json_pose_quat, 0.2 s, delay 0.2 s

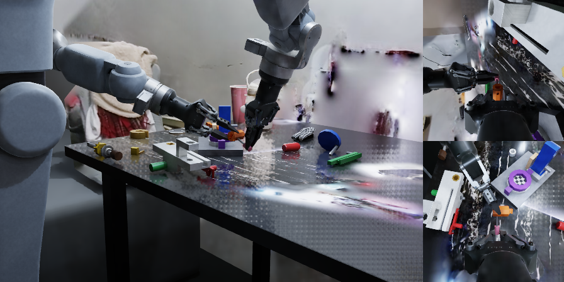R 471 -224 53, -6 36 -93, 99 14 -1, 11. L 464 -173 71, 59 -69 -42, -11 45 -89, 23. Camera -278 -1018 304, 61 76 -22, 78 -62 0
{"right": {"position": [0.471, -0.224, 0.053], "rotation": [0.143, -0.647, -0.740, -0.119], "gripper": 0.011}, "left": {"position": [0.464, -0.173, 0.071], "rotation": [0.237, -0.205, 0.818, -0.483], "gripper": 0.023}}

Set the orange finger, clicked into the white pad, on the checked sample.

{"right": {"position": [0.472, -0.231, 0.049], "rotation": [0.142, -0.648, -0.739, -0.117], "gripper": 0.000}, "left": {"rotation": [0.237, -0.204, 0.818, -0.483], "gripper": 0.000}}
